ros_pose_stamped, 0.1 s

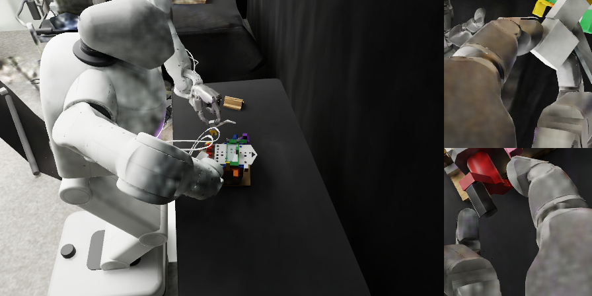R 279 -115 165, 37 82 -42, 86 -13 49, 38, tips -49 -72 199, -46 -118 199, -24 -78 97, -5 -82 91, 16 -87 80. L 332 129 185, 9 -74 -67, 94 -15 29, 19, tips -43 80 195, -43 108 195, -25 77 99, -5 79 94, 14 83 85. Camera 259 -829 1058, 8 68 -73, 99 -12 0
right_pose: {position: {x: 0.2789, y: -0.1154, z: 0.1654}, orientation: {x: -0.550, y: -0.640, z: -0.515, w: 0.150}}
right_gripper: {position: 0.0376}
right_thumb: {thumb_x: -0.0488, thumb_y: -0.0719, thumb_z: 0.1986}
right_index: {index_x: -0.0457, index_y: -0.1181, index_z: 0.1992}
right_middle: {middle_x: -0.0243, middle_y: -0.0778, middle_z: 0.0966}
right_ring: {ring_x: -0.0045, ring_y: -0.0817, ring_z: 0.0914}
right_little: {little_x: 0.0162, little_y: -0.0873, little_z: 0.0805}
left_pose: {position: {x: 0.3321, y: 0.1291, z: 0.1847}, orientation: {x: 0.732, y: 0.547, z: -0.204, w: 0.352}}
left_gripper: {position: 0.0193}
left_thumb: {thumb_x: -0.0434, thumb_y: 0.0803, thumb_z: 0.1947}
left_index: {index_x: -0.0429, index_y: 0.1084, index_z: 0.1948}
left_middle: {middle_x: -0.0253, middle_y: 0.0768, middle_z: 0.0994}
left_ring: {ring_x: -0.0053, ring_y: 0.0792, ring_z: 0.0940}
left_little: {little_x: 0.0137, little_y: 0.0828, little_z: 0.0846}

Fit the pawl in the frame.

right_pose: {position: {x: 0.2786, y: -0.1152, z: 0.1656}, orientation: {x: -0.549, y: -0.641, z: -0.514, w: 0.150}}
right_gripper: {position: 0.0404}
right_thumb: {thumb_x: -0.0486, thumb_y: -0.0723, thumb_z: 0.1985}
right_index: {index_x: -0.0454, index_y: -0.1174, index_z: 0.1991}
right_little: {little_x: 0.0162, little_y: -0.0874, little_z: 0.0804}
left_pose: {position: {x: 0.3279, y: 0.1309, z: 0.1764}, orientation: {x: 0.726, y: 0.556, z: -0.206, w: 0.349}}
left_gripper: {position: 0.0000}
left_index: {index_x: -0.0429, index_y: 0.1083, index_z: 0.1948}
